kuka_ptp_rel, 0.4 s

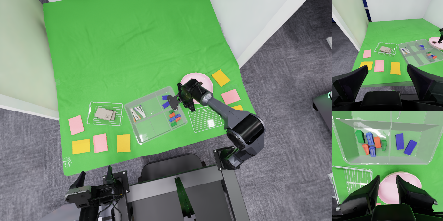R joints 25 110 -76 -2 57 -77, 344 -157 99, 4 0 -100, 98 21 4, 40. L joints -1 -1 -27 -1 64 1, 108 298 252, 86 -3 -52, -5 -100 -3, 100. Camera 142 -2 884, 22 -6 -97, -24 -97 0

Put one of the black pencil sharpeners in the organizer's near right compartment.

R: PTP_REL {A1 -14.51, A2 9.98, A3 -15.29, A4 0.68, A5 4.92, A6 -18.50}
R: GRIP(40.4)
